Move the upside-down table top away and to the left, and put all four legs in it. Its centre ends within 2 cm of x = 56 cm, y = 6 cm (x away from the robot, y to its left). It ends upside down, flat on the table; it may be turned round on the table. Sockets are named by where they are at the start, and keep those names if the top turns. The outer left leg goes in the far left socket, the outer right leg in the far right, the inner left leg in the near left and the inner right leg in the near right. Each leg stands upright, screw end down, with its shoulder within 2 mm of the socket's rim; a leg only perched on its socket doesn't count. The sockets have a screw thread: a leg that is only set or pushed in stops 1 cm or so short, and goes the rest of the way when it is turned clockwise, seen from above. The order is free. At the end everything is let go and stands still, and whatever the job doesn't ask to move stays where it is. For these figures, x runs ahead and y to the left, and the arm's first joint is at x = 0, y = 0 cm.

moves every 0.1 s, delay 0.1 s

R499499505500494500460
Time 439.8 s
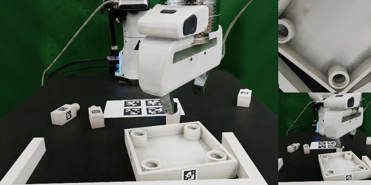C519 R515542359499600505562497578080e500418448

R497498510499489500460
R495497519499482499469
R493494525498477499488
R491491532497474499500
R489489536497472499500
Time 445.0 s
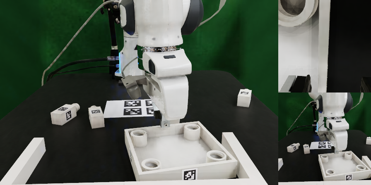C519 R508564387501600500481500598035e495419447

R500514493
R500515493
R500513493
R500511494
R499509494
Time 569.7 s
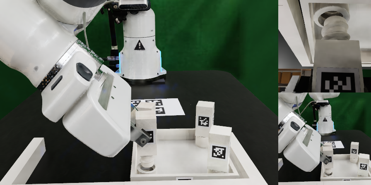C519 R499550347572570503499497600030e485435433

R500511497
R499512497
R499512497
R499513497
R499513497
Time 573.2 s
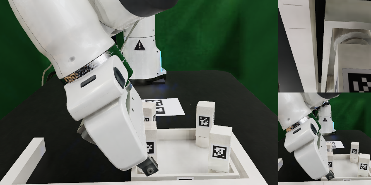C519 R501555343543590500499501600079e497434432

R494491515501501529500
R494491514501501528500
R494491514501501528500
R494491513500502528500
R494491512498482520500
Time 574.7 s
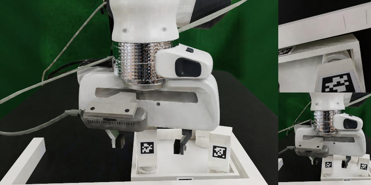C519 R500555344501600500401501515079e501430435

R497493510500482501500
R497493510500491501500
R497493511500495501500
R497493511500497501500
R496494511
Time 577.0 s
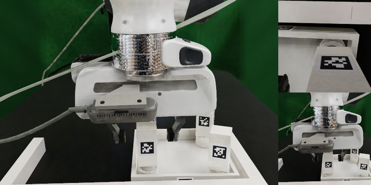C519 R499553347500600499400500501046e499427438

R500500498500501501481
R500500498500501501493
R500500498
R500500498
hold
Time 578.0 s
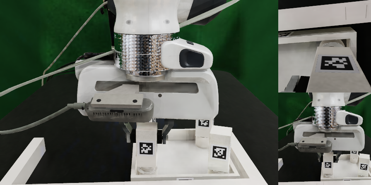C519 R499553347498600499402498521030e501428438

R501505501499548498500
R501505501499547498500
R501505501499544497500
R501505501499530497500
R501504501500518498500
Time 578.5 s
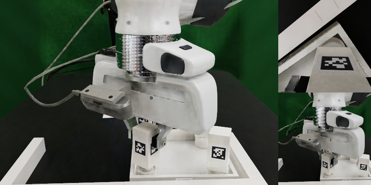C519 R499553346497600499427499569030e505428438

R501504501500509498500
R501504501500505498500
R501504501500503497500
R501504501500502497500
R501504501
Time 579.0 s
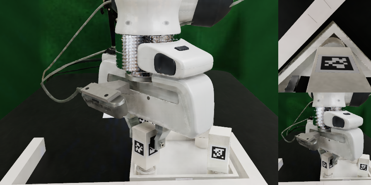C519 R499553346498600498433500574030e506428437

R501504501
R501504502500499499535
R501504502500499500535
R501502501500499500523
R501498499
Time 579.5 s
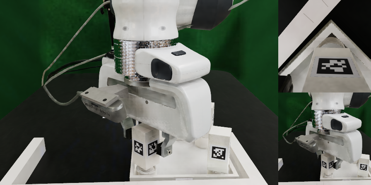C519 R499555347498600499433499575064e506429437

R501494499
R501494498
R500495500
R500496501500476500515
R500496502501453500515
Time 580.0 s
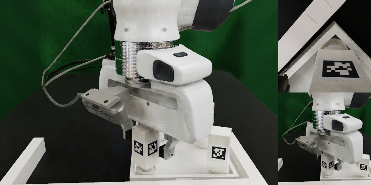C519 R499555346498600498429500571072e505429436

R499496502501435501507
R497496502501427502500
R496496502501424502500e467496502
R496496503501422502500e464497503
R496497503501433502500
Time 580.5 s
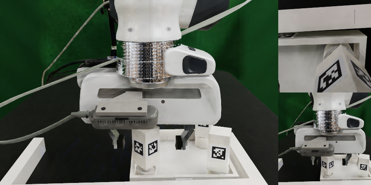C519 R500555346499600499401499489079e499429436

R496497503501445502500
R497497503501465502500
R499498504501480501500e485499502
R500499504501490501500e488499502
R498500505501495502500
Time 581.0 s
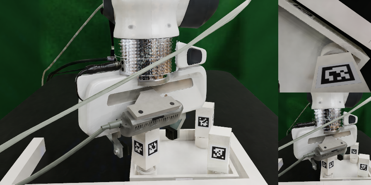C519 R500554345500600497416499446079e493429437

R497501505501497502500
R497502506501498502500
R498502506
R499502506
R499501504
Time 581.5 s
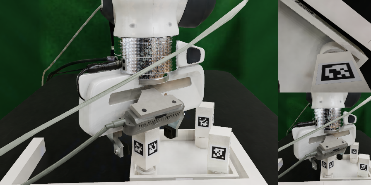C519 R499554346499600498418498443079e491429437

R500500502
hold
hold
hold
hold
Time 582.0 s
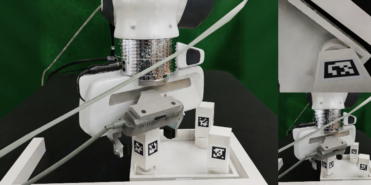C519 R499554347499600498417498444079e491429437

hold
R500499500500500500460
R500499500500500500460
R500499500500500500461
R500499500500500500481
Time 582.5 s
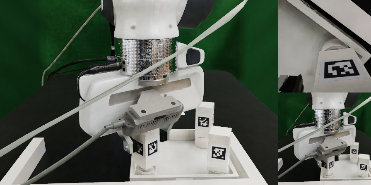C519 R499554347499600498417498444034e491429437

R500499500500500500493
hold
hold
hold
R498501499501505500506
R497504498501511499500
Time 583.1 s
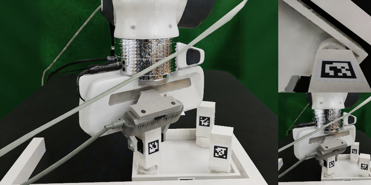C519 R499554347499600498417498445030e490429437

R497504497501510499500
R497504497501521499500e494505497
R498504497500533499500e497504497
R498504496500551498500
R499504496500564498500
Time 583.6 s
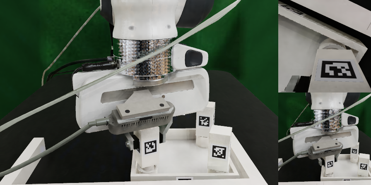C519 R499554347499600499404499474030e491429437

R500505496500573498500
R501505496499577499500
R502504496499578499500
R502504496499579499500
R502504495499580499500
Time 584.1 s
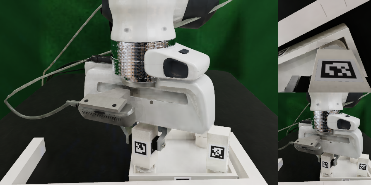C519 R499555348500600500423500564030e496429437

R502504495498580499500
R502504495498580499500
R502504495498580499500
R501505495498580499500
R500506496499580500500
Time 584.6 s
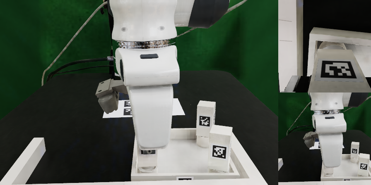C519 R500555347501600500516500599030e504429437

R500505495499579500500
R499505495499579500500e522508497
R499505494499580500500e521508497
R499505494499580500500
R498504494499580500500
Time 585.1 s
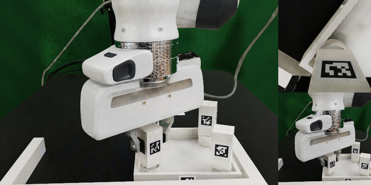C519 R500555348501600500593499537030e512430437

R498504493499580500500
R499504492498579501500
R499504491498579501500
R499504491499579501500
R498504490499579501500
